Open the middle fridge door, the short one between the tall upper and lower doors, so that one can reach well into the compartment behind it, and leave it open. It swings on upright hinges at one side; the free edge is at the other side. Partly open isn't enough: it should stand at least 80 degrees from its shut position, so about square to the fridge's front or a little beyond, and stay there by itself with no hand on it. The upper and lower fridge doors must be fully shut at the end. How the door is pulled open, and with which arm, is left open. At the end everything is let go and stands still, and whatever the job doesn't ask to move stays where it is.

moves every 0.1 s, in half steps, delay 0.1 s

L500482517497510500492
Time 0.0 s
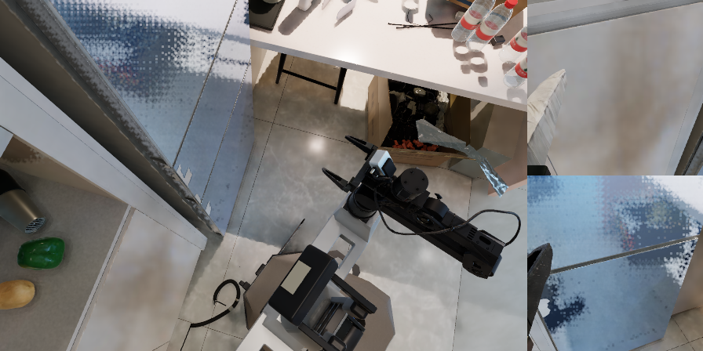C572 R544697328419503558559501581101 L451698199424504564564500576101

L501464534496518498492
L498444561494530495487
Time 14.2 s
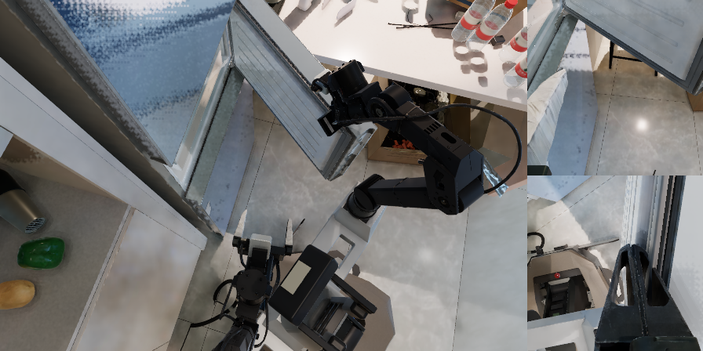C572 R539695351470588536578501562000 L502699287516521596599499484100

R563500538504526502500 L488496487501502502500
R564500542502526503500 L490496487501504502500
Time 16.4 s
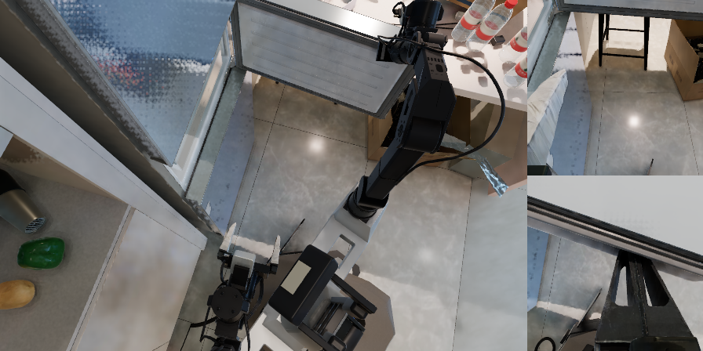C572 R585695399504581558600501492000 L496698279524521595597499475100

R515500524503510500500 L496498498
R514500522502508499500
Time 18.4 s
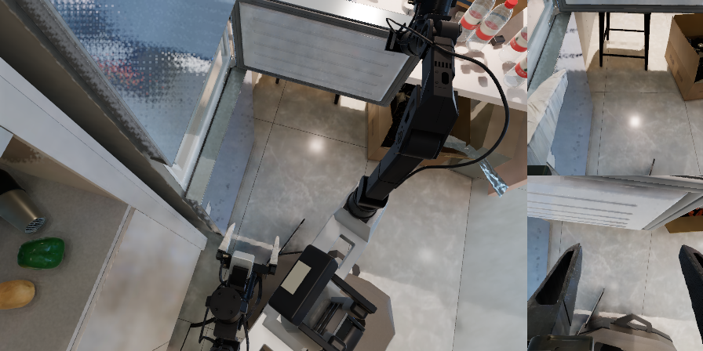C572 R586678392511580559598500481071 L495697278524521595597500475100

R497470482504500499522
R500494497500500500508
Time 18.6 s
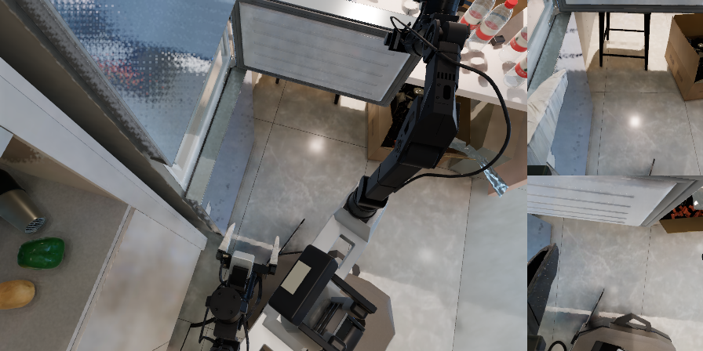C572 R586672388511579561598500481093 L495697278524521595597500475100

hold
hold
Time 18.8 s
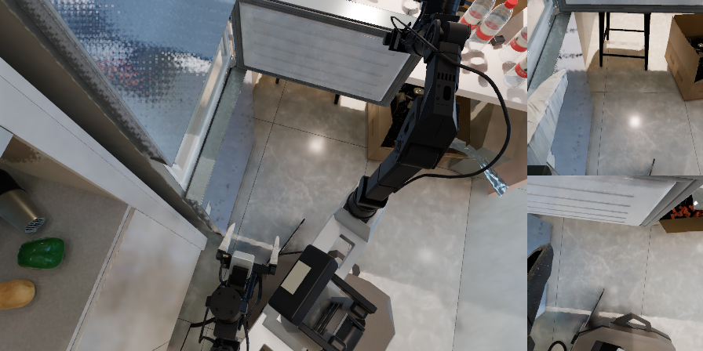C572 R586672388512579561598500481100 L495697278524521595597500475100

hold
hold
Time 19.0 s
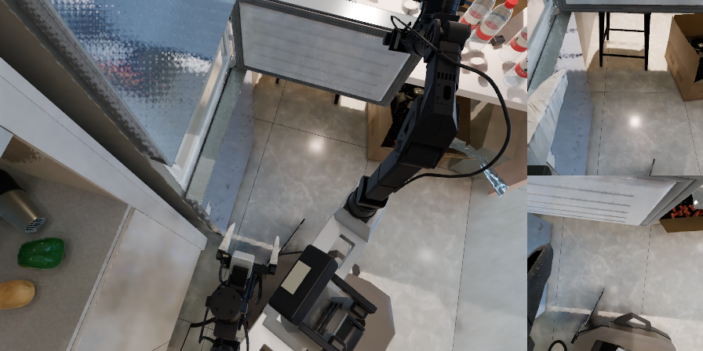C572 R586672388511579560598500481101 L495697278524521595597500475100

hold
hold
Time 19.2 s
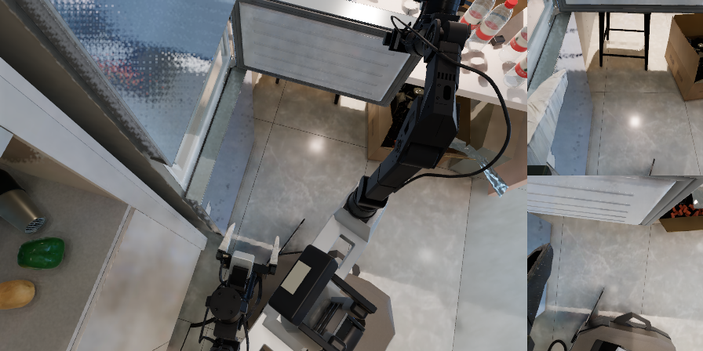C572 R586672388512579560598500481101 L495697278524521595597500475100

hold
hold
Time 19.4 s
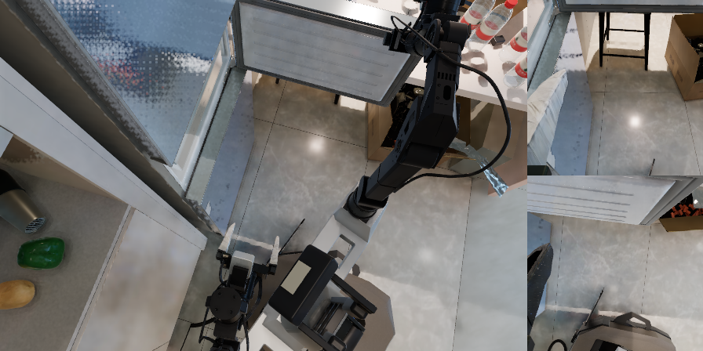C572 R586672388511579560598500481101 L495697278524521595597500475100

hold
hold
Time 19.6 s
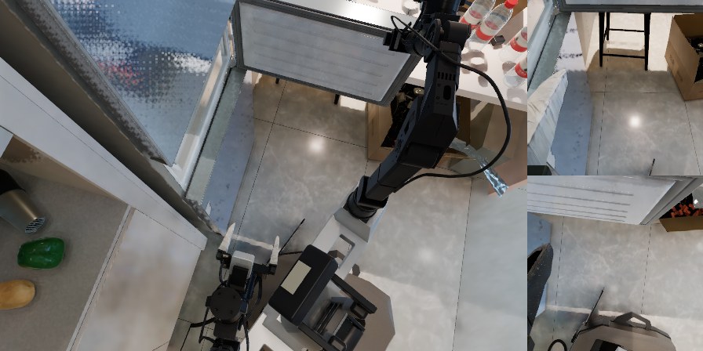C572 R586672388511579560598500481101 L495697278524521595597500475100

hold
hold
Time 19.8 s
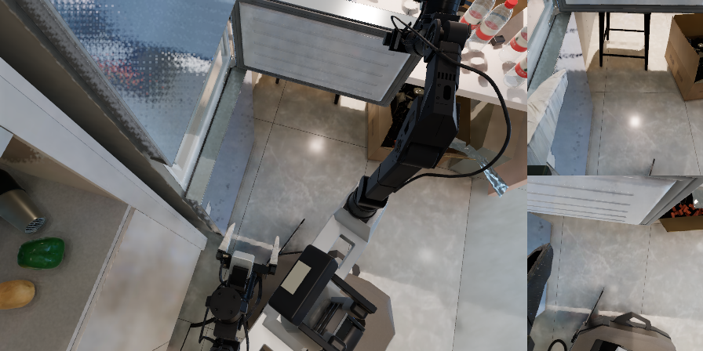C572 R586672388511579560598500481101 L495697278524521595597500475100

hold
hold
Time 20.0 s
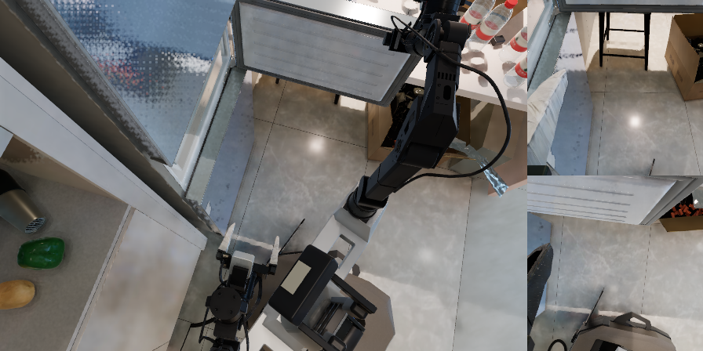C572 R586672388511579560598500481101 L495697278524521595597500475100

done
